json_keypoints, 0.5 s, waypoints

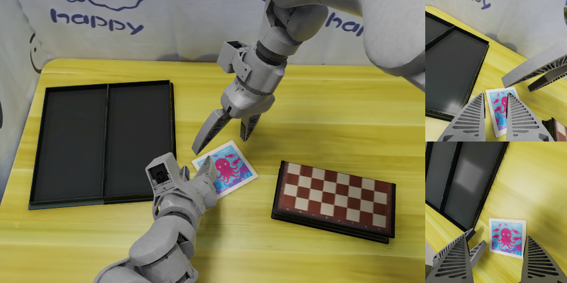R 490 -20 86, -21 33 -92, 50 -78 -39, 118. L 441 28 64, 76 -9 -64, 24 -89 40, 47. Camera 35 -16 861, 51 2 -86, 3 -100 0
{"right": {"points": [515.1, -59.4, 196.2, 456.1, 33.6, 112.3, 524.5, -73.9, 58.8]}, "left": {"points": [349.1, 38.5, 141.2, 448.6, -1.5, 77.9, 432.8, 57.8, 51.0]}}

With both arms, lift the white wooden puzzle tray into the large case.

{"right": {"points": [517.5, -60.5, 177.6, 457.4, 32.0, 93.3, 526.4, -76.8, 40.0]}, "left": {"points": [351.5, 25.3, 132.3, 451.6, -15.4, 69.9, 436.1, 45.5, 42.8]}}
